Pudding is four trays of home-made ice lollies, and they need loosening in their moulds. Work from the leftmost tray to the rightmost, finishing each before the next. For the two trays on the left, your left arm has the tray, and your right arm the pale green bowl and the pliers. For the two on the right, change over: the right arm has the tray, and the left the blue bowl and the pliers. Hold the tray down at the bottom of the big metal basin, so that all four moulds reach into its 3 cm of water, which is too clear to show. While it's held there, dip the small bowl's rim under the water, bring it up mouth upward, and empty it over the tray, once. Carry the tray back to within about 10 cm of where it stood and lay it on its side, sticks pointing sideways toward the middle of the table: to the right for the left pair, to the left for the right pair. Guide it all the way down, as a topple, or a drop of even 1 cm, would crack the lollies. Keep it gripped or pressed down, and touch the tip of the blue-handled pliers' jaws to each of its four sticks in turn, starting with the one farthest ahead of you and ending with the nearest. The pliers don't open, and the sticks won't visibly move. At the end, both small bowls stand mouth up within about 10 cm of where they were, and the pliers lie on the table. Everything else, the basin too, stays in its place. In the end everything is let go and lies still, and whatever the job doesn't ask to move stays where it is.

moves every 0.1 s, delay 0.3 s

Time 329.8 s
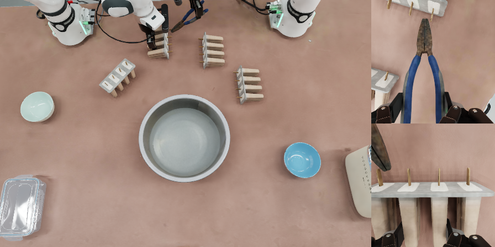C572 R455758432506600501507500400061e385600431 L504738458508600502466501594065e592606419

R498504503 L495497504
R498504503 L495497504
R498504503 L495497504
R498504503 L496497504
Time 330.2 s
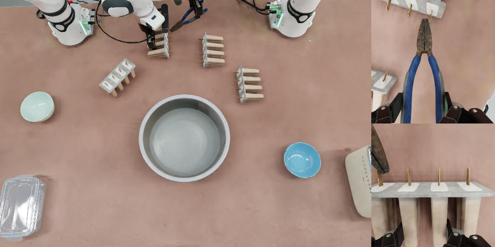C572 R455758432506600500508500400061e385600431 L504737458508600502465500594065e592606419

R498504503 L496497504
R498504503 L497497504
R498504503 L498498504
R498504503 L498498504
R498504503 L498498504
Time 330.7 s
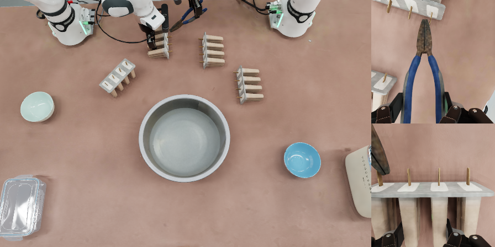C572 R455758433506600500508500400061e385600431 L503737458507600502465501594065e592606420

R498504503 L499498504
R498504503 L499496504
R498504503 L499494504
R498504502 L501488503
R499503502 L502482502
R499503501501501500514 L506479494503501500490
R500502501500501500512 L512479485503502499490
R500502500500501500512 L521487464503502498490
R501501500500500500507 L529495448504501497490
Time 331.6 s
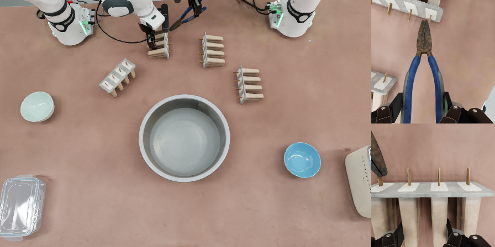C572 R455758433506600500508500400061e385600431 L502735459505600502465499594065e593605420

R503498500 L532501434505500498490
R504495500 L532504428505499499490
R504491499498500499500 L525505422505499503490e548508473
R503487499497500500500 L518506420504498508490
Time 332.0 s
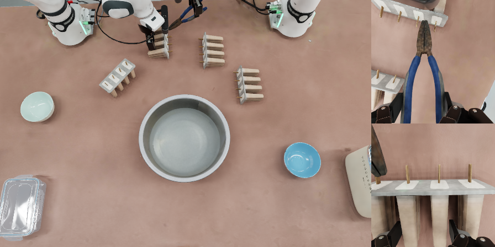C572 R454760433505600502507501400073e386600429 L504731449503600505467497594065e602604418

R502481499496500502500 L511508416502498512490
R500475499494500503500 L508511414500498515490
R497466497493500504500 L507515414499500517490
R494459494491500504500 L507517415498501518490
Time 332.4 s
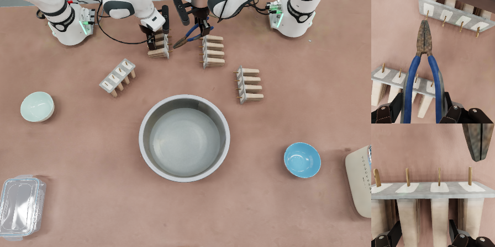C572 R455759433505600502508501400073e386600430 L509732427498600506464494593065e611604414

R487453492490499505500 L513522419497505518490
R482451490489499505500 L518525422496508517490
R479452489489499504500 L526530431496513515490
R478455488489499504500 L531533437496516514490
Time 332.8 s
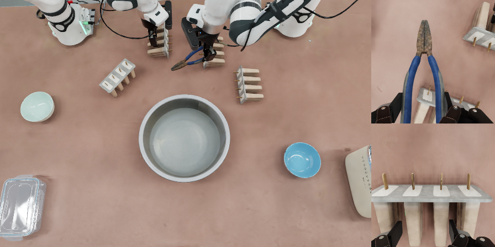C572 R456753435500600499506499400073e382598437 L510736395478597499465493593065e621608409

R479464490491499503500 L532536450496518511490e539540463
R480473493492499502500 L531537460497519510490e539543464
R484482495494499500500 L524537474498516507490
R486489497496499500500 L518536484498513505490
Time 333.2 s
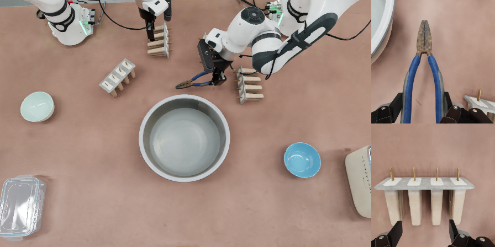C572 R454742433495600493507493400073e374594450 L519744374464593495479497598065e628614402

R488492497 L509533493500508503490
R489493497 L502530499500505502490
R490492497 L498525502501503501490
R490492497 L497521503
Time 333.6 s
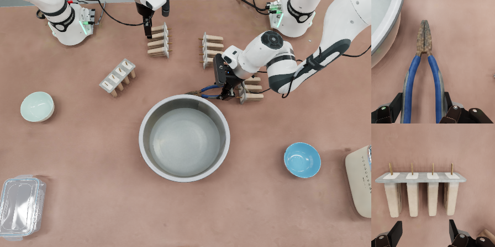C572 R452739433495599490507490401073e370594455 L526753367459591497492500600065e634621396

R492492497 L498516502
R495491496497500499500 L500513501
R498492496497500499500 L502511501
R500494497 L502510502
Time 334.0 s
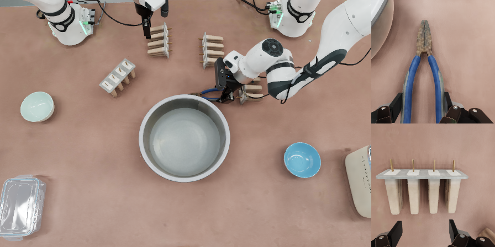C572 R451739433494599491508491401073e369594456 L526759366458591498496501600065e633625393

R501497498 L502509503
L502509503
R502502501 L502509503
R502502502 L502509503
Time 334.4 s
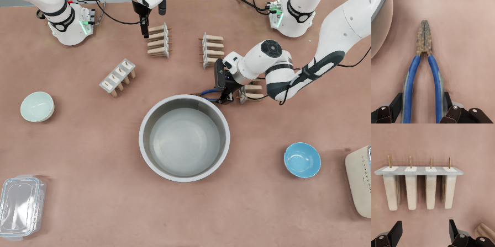C572 R449737432495599487508488401073e366594460 L526760366458591498496501600065e632626392

R502502502 L502508503
R502502502 L501506502
R502502501 L501503500
R502502501 L503502500
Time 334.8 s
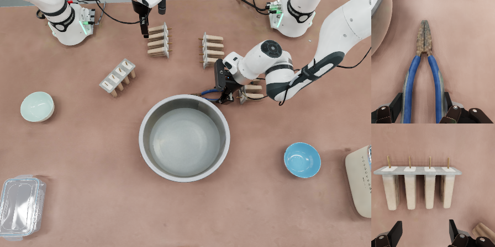C572 R449736432495599487508487401073e366594461 L526761366457590498496500600065e632627391

R502502501 L504502501
R502502501 L504501501
R502502501 L504501501
R502502501 L504501501
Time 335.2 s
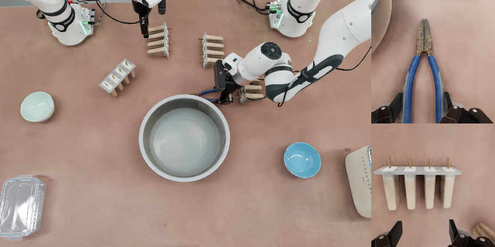C572 R449736432495599487508487401073e366594461 L525761366457590498495499600065e633628390

R502502501 L504501501
R502501501 L504502501
R502501500 L504501501
L503501501
L502501502
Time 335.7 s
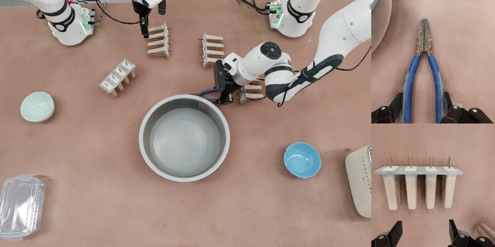C572 R449737432495599488508488401073e366594461 L526761366457590498495499600065e633628390

L502500502
L501500502
L501500502
L501500502
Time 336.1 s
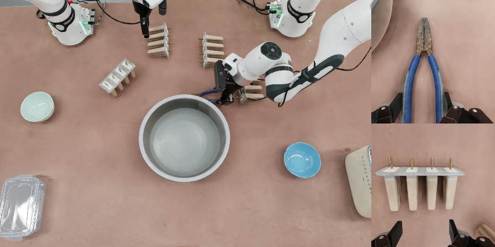C572 R450737432495599488508489401073e367594460 L526762366458591498495499600065e634629390

L501500502
L501500502
R501499499500500501500 L501500502500500500519
R503499500500500502500 L501499502500501500519
R507499501502499506500 L500498502500501500519
R510499503504498510500 L499495501500500501508
R515499505507498514500 L497490498
R521499507509498517500 L497486497
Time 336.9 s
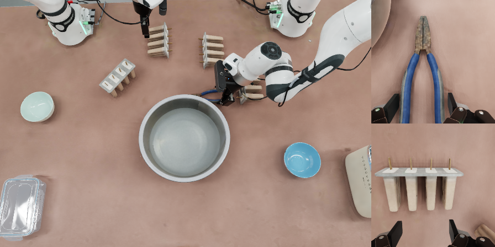C572 R450737432493599489508489401073e368594458 L527762367459591499495499600084e634628390

R525498507511497519500 L500479494498500501500
R528498507514496519500 L504474493498499500500
R530496503517492519500 L514469484498493497460
R530494498519489519500 L523466477497488494460
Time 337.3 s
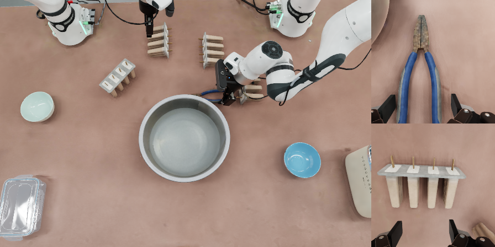C572 R452735432481598492513495401073e374594450 L528761368458591499494498600084e636628391

R528492488523483518500 L536466464494481491460
R527490481526478516500 L545468455492475488471
R523489473531473511500 L552468448490470487487
R520487467534470508500 L555467445489467487493
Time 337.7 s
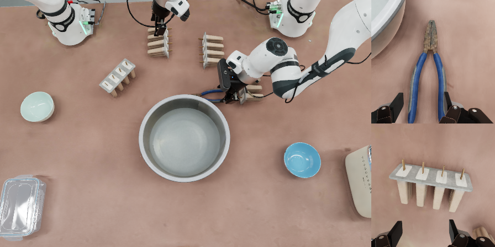C572 R459732432462592505521514403073e386601431 L531755364459591496487498599056e639624395

R513487460536467502500 L558465443486465489500
R508486454538466498500 L561465442485465490500e454454554
R501488450539466494500 L564466441482465493500
R496489449539466491500 L562464440479467495500
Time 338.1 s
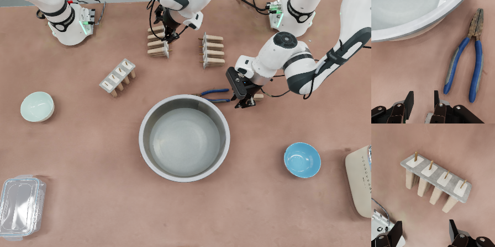C572 R464728423447583520543546422073e396612414 L546749350473594481461507592035e636613406

R490492450538466487500 L560463442477468499500
R487494452538466484500 L557463442477469502500
R481497453537466481500 L556466443476469506500
R477500454536466479500 L556470444476470508500
